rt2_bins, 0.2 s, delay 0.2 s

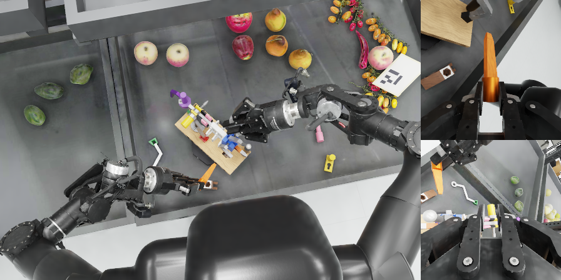R 353 -43 346, 2 83 -56, 63 42 65, 21. L 230 55 213, -5 -74 -67, -50 -57 65, 22. Camera 95 30 1314, 23 -2 -97, -9 -100 0

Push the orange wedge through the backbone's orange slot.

0 128 128 128 128 128 128 196 132 122 128 128 128 129 255
